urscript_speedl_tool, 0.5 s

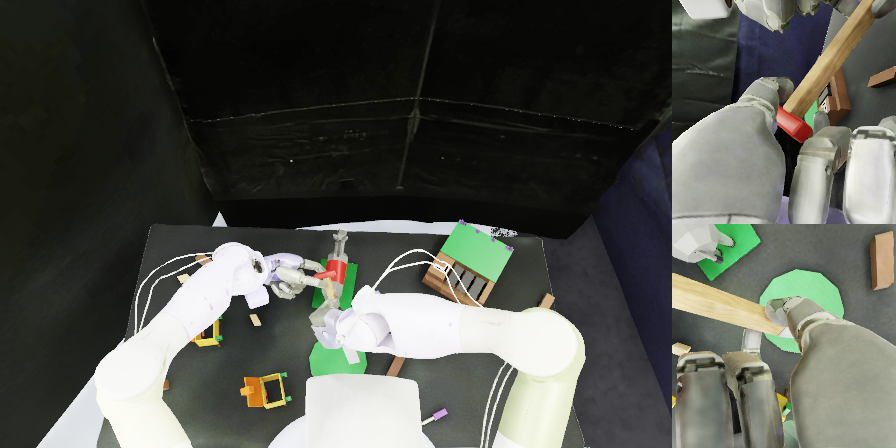R 20 1108 324, 20 85 48, 97 -23 0, 15, tips -37 -92 191, -35 -111 191, -18 -81 94, 4 -77 91, 19 -89 78. L -19 1060 409, 88 14 -46, 15 83 53, 35, tips -44 80 195, -43 125 195, -19 77 97, 5 76 97, 19 85 80. Camera 1285, 1 88 48, 100 -1 0

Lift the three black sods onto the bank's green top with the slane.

speedl(in_tool([0.000, 0.000, 0.000, 0.00, 0.00, 0.00]), a=5) # right
rq_move(255) # right
set_thumb([0.000, 0.000, 0.000]) # right
set_index([0.000, 0.000, 0.000]) # right
set_middle([0.000, 0.000, 0.000]) # right
set_ring([0.000, 0.000, 0.000]) # right
set_little([0.000, 0.000, 0.000]) # right
speedl(in_tool([-0.001, 0.000, 0.015, 0.00, 0.00, 0.00]), a=5) # left
rq_move(159) # left
set_thumb([0.000, 0.000, 0.000]) # left
set_index([0.000, 0.000, 0.000]) # left
set_middle([0.000, 0.000, 0.000]) # left
set_ring([0.000, 0.000, 0.000]) # left
set_little([0.000, 0.000, 0.000]) # left
